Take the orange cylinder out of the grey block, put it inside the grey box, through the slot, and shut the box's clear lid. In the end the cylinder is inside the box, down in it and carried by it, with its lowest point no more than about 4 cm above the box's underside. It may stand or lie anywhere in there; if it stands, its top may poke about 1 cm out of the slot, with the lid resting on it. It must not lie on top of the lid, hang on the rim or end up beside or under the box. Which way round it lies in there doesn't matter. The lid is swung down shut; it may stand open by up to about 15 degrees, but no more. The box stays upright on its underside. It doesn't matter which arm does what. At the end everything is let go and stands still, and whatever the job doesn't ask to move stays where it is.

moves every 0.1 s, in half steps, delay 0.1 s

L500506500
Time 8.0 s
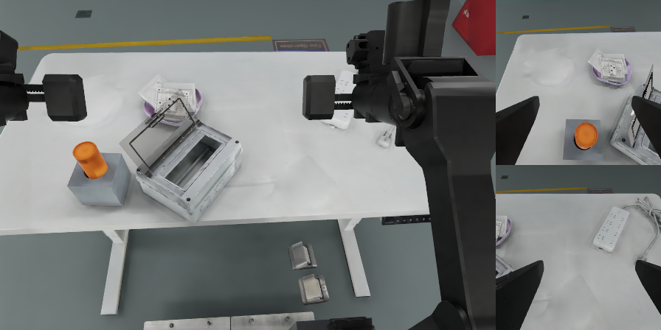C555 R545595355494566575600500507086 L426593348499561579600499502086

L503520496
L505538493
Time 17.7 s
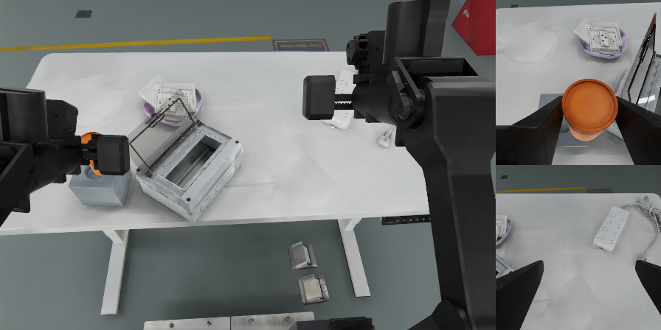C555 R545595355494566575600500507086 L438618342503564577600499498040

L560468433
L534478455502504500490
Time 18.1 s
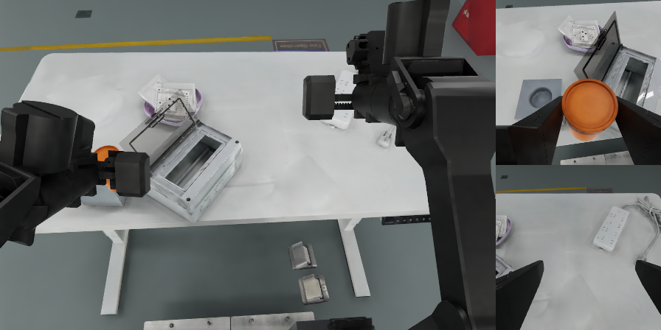C555 R545595355494566575600500507086 L449612330505563577600499495040

hold
hold
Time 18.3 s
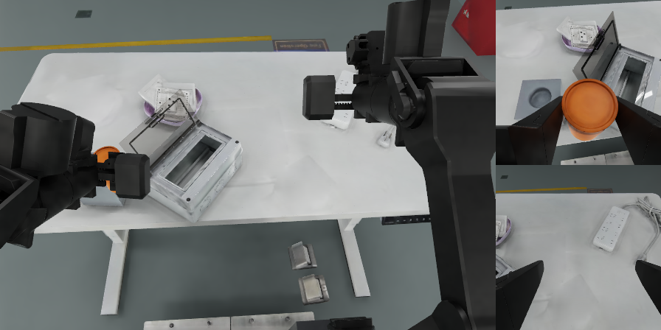C555 R545595355494566575600500507086 L449612330505563577600499495040

hold
L512504514
L547514546500502500490
L591528578502506500490
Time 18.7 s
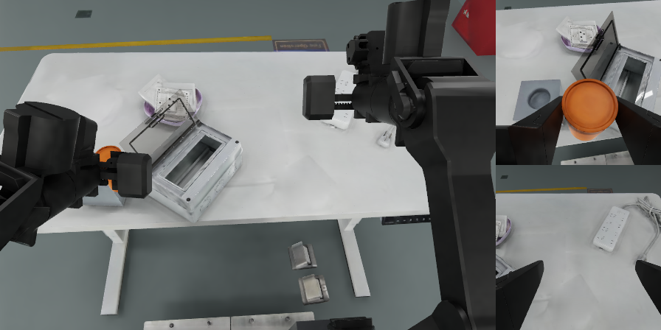C555 R545595355494566575600500507086 L451613332505563577600499494040

L618538586502506498490
L618546572502506500490
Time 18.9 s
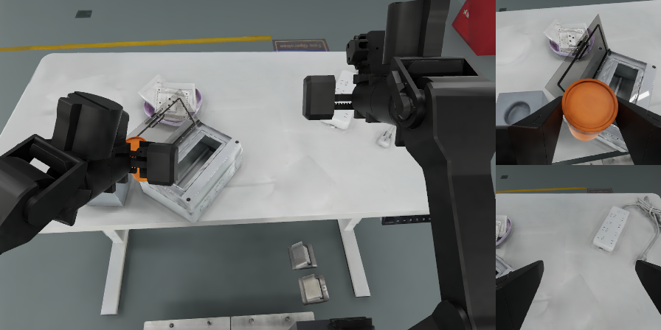C555 R545595355494566575600500507086 L461617340507563577600499492040

L584536546
L537516520
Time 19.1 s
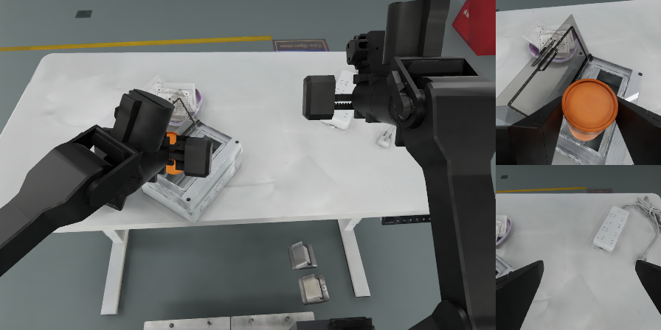C555 R545595355494566575600500507086 L472621346508563577600499490040

L507500505
hold
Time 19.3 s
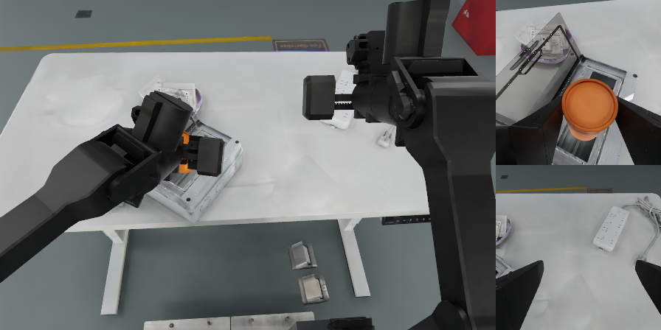C555 R545595355494566575600500507086 L475623348508563577599500490040

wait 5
L500506500
L500514502
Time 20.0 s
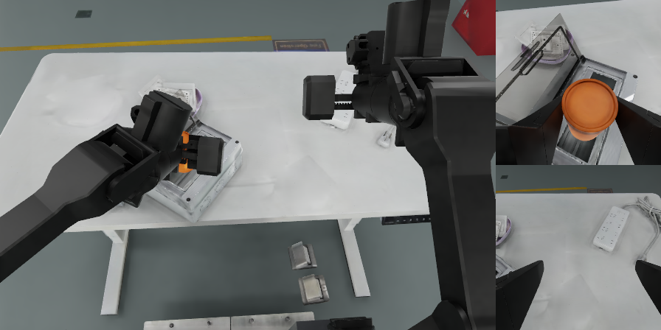C555 R545595355494566575600500507086 L475623348508563578599500490040

L498524502
L498526500
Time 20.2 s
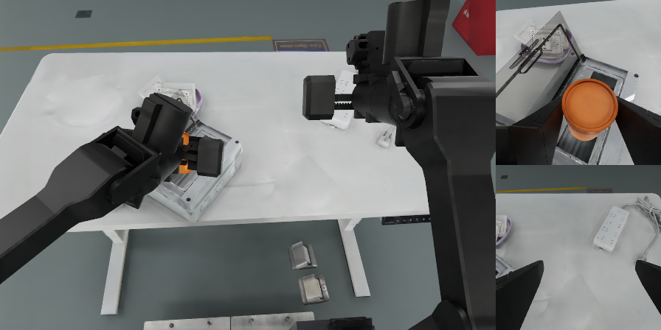C555 R545595355494566575600500507086 L475624348508563578600500490040

L500526500
L500520500
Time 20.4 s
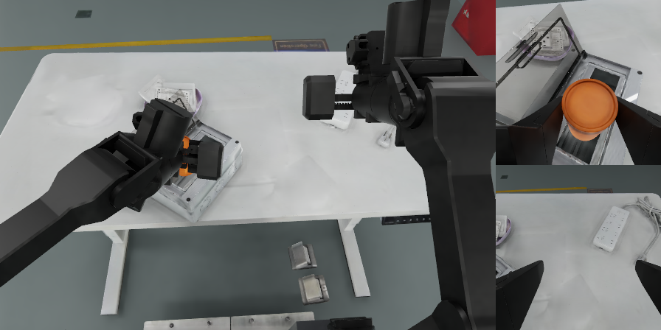C555 R545595355494566575600500507086 L474627348508563578600500490040

L500522500
L500528500
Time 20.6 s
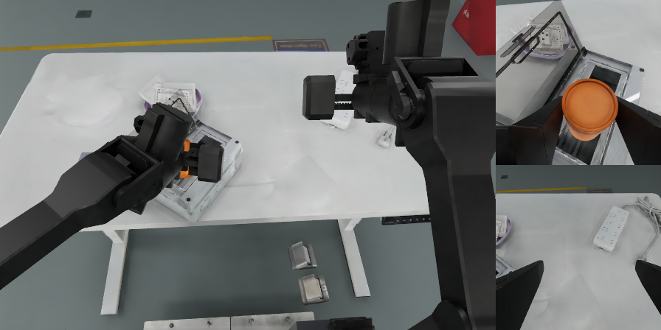C555 R545595355494566575600500507086 L474629348508563578600500490040

L500522500
L500524500
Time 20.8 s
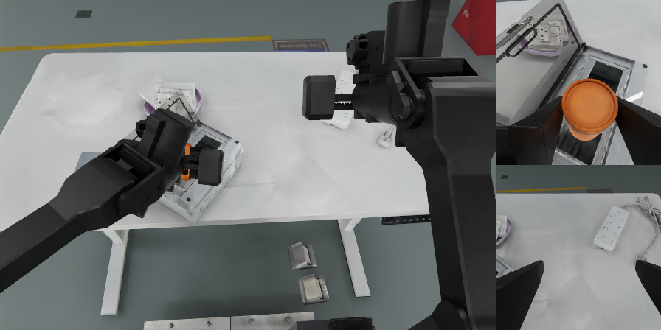C555 R545595355494566575600500507086 L474631348508563578600500490040

L500526500
L500520500
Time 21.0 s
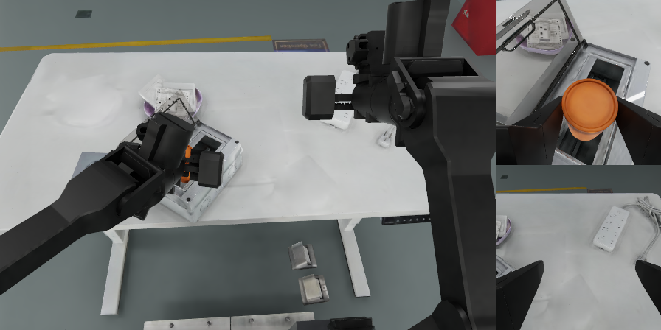C555 R545595355494566575600500507086 L474633348508562578600500490040

L500522498
L500526500
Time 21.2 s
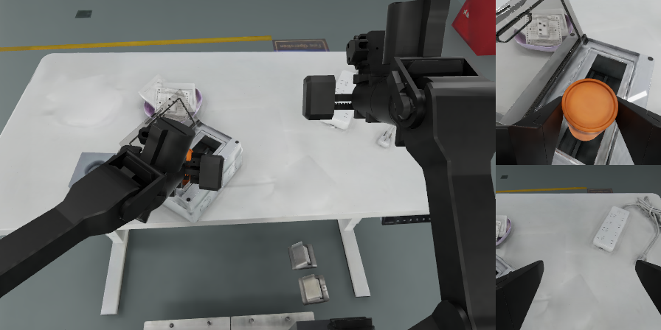C555 R545595355494566575600500507086 L474635348508563578600500490040

L500522500
L500516500
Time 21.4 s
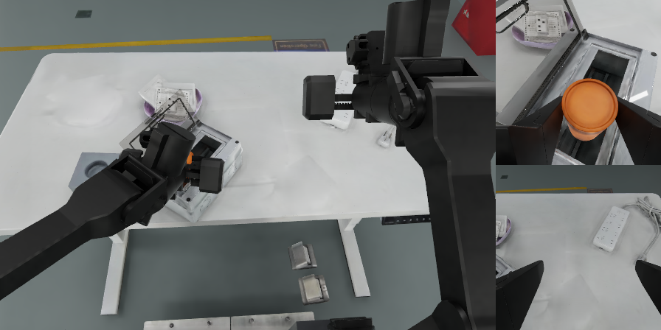C555 R545595355494566575600500507086 L474638348508563578600500490040

L500516500
L500514500
